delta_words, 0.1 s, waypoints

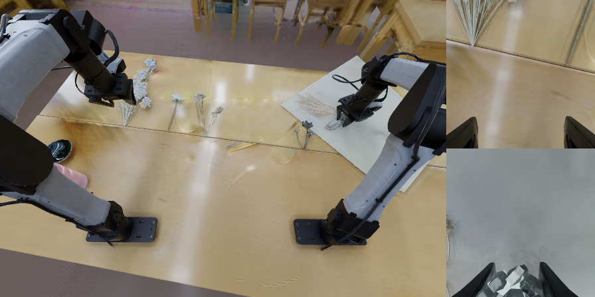R 466 583 423, 5 100 1, 36 -1 -93, 32. L -315 429 386, -2 99 16, 100 0 9, 65. Camera 617, -1 89 46, 100 1 0

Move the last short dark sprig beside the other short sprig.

R up 60 tipaway 0 close 32 L left 1 away 1 tipaway 0 open 1
